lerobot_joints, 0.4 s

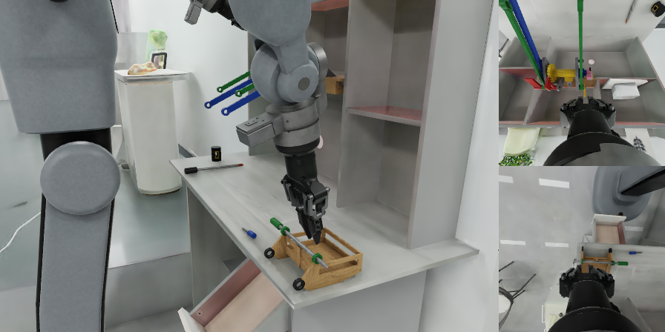R joints 66 34 -151 116 -52 14 -18, 363 -376 104, 23 5 -97, -5 100 4, 20. L joints 90 62 -56 -132 23 21 43, 537 160 461, 87 0 -50, 0 100 0, 16. Camera 25 -881 410, 38 88 -28, 92 -40 0
{"right_j1.pos": 66.3, "right_j2.pos": 34.5, "right_j3.pos": -150.7, "right_j4.pos": 115.9, "right_j5.pos": -52.2, "right_j6.pos": 13.5, "right_j7.pos": -17.6, "right_grip.pos": 19, "left_j1.pos": 90.4, "left_j2.pos": 61.6, "left_j3.pos": -56.1, "left_j4.pos": -132.2, "left_j5.pos": 22.7, "left_j6.pos": 21.3, "left_j7.pos": 43.4, "left_grip.pos": 15}

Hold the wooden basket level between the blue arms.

{"right_j1.pos": 60.5, "right_j2.pos": 32.1, "right_j3.pos": -147.4, "right_j4.pos": 116.3, "right_j5.pos": -53.4, "right_j6.pos": 10.0, "right_j7.pos": -22.4, "right_grip.pos": 18, "left_j1.pos": 91.0, "left_j2.pos": 60.4, "left_j3.pos": -56.9, "left_j4.pos": -132.2, "left_j5.pos": 23.7, "left_j6.pos": 20.8, "left_j7.pos": 44.6, "left_grip.pos": 15}
